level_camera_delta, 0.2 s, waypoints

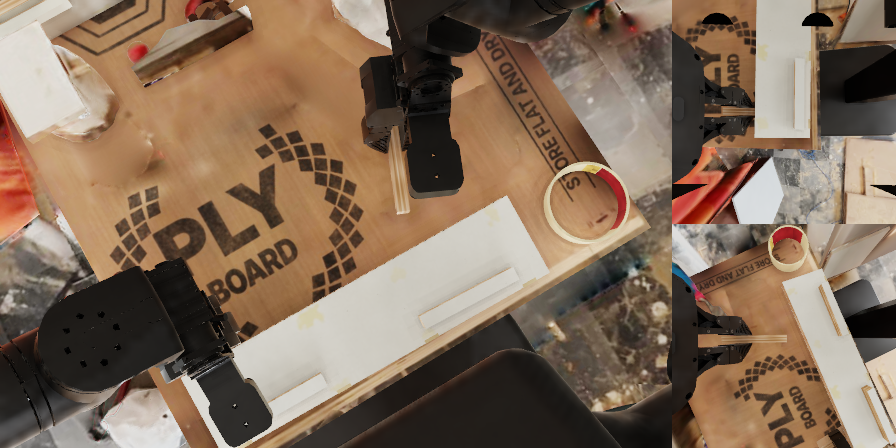R 67 944 266, 0 100 -5, -99 -1 -12, 15. L -146 975 38, -3 100 5, -87 0 -49, 15. Camera 1006, 0 99 17, 100 0 0

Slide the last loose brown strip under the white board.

R518506508501482501485 L500500500500500500485
